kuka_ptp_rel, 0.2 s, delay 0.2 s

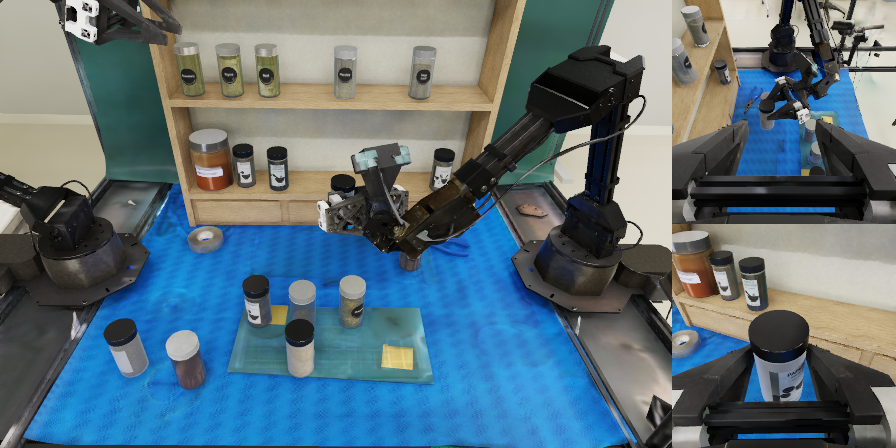R joints 22 20 19 -83 80 129, 39 -17 185, 89 41 -20, 42 -91 -2, 40. L joints 1 -55 22 -2 53 1, -2 227 464, -1 -94 -35, -100 1 1, 53. Camera -621 5 603, 81 -1 -59, 0 -100 2

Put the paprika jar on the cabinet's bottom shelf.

R: PTP_REL {A1 -2.83, A2 2.79, A3 -5.01, A4 3.24, A5 4.25, A6 -1.79}
R: GRIP(29.9)
L: GRIP(54.1)
